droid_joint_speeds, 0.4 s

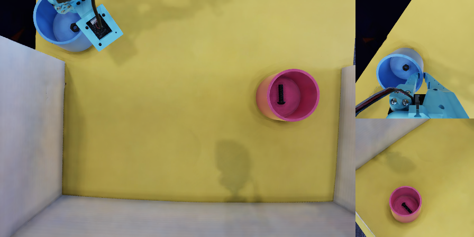R joints 67 6 13 62 18, 91 -207 55, 3 -12 -99, -64 76 -11, 6. Camera 233 -41 446, 4 -1 -100, -5 100 -1

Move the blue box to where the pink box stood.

[0.04, 0.21, -0.19, 0.00, 0.00, 1.00]
